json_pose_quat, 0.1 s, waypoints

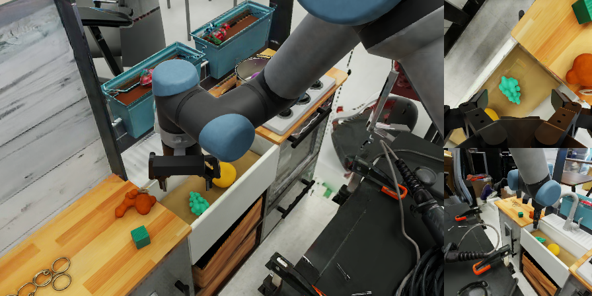R 636 75 142, -1 0 -100, 71 70 0, 85. Camera 225 398 807, 47 -50 -72, -73 -69 0
{"arm": {"position": [0.636, 0.075, 0.142], "rotation": [0.003, -0.387, -0.922, 0.001], "gripper": 0.085}}

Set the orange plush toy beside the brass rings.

{"arm": {"position": [0.636, 0.107, 0.178], "rotation": [0.001, -0.488, -0.873, 0.000]}}
